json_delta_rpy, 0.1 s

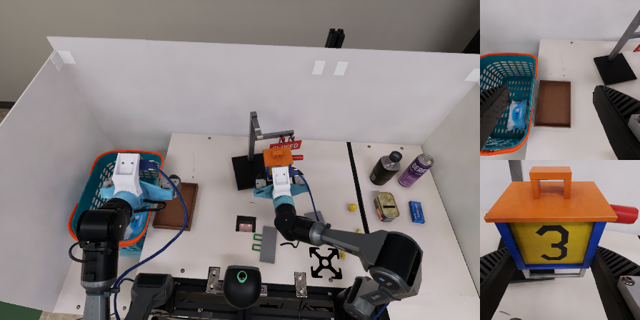R 356 -64 172, 92 6 -38, 11 -99 12, 80. L 217 288 328, 78 -1 -63, 0 -100 3, 97. Camera -142 44 952, 57 2 -82, 6 -100 1

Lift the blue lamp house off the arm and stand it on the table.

{"right": {"position": {"x": 0.9, "y": -8.7, "z": -5.2}, "rotation": {"roll": 0.0, "pitch": 0.2, "yaw": -1.3}, "grip": 0.41}}
